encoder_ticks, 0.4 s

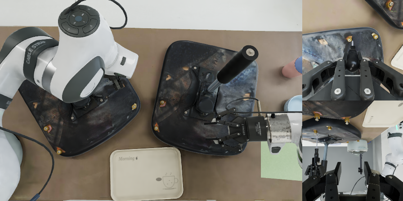R joints -7 -9 5 -134 68 100 56, 449 -181 238, -7 91 -42, -100 -7 1, 45. L joints -4 28 -33 -73 14 97 31, 629 132 226, -2 -1 -100, -89 -45 2, 26. Camera 450 15 874, 15 -1 -99, 1 -100 1
1974,1946,2103,521,2816,3183,2686,45,2003,2372,1676,1219,2208,3150,2403,26

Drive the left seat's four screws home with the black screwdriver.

1974,1946,2103,521,2816,3183,2686,45,1927,2371,1780,1255,2174,3140,1770,0
